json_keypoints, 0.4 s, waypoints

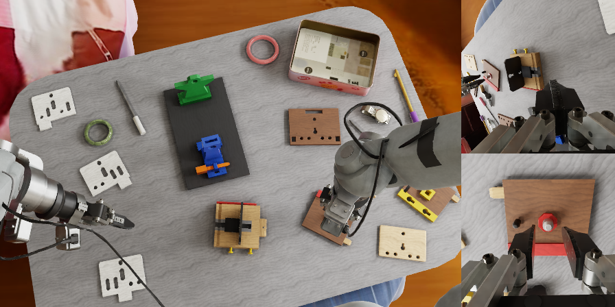R 301 -225 82, 0 0 -100, 68 73 0, 29. L 365 199 201, -24 -59 -77, 30 71 -64, 0. Camera 106 63 1254, 31 -9 -95, -26 -97 0
{"right": {"points": [301.5, -225.2, 201.9, 284.4, -243.2, 81.9, 317.5, -207.5, 81.8]}, "left": {"points": [394.3, 269.5, 293.3, 368.0, 205.7, 194.6, 362.0, 191.5, 207.4]}}

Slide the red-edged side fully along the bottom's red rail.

{"right": {"points": [301.5, -226.2, 174.3, 285.0, -244.0, 54.4, 317.1, -209.3, 54.2]}, "left": {"points": [394.4, 269.4, 293.7, 368.1, 205.7, 194.9, 362.1, 191.5, 207.7]}}
